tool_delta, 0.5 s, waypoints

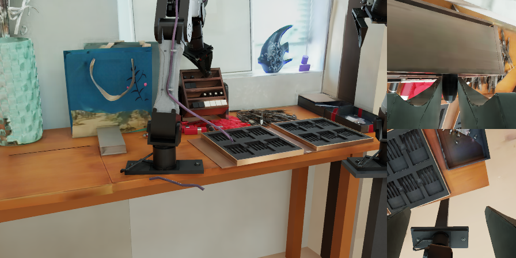R 575 139 1310, -2 87 48, 100 1 2, 87. L 42 256 1469, 10 86 49, 72 -41 56, 17. Camera 444, 0 31 95, 100 0 0

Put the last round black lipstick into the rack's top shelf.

R500500500500500500500 L506504501499502500510
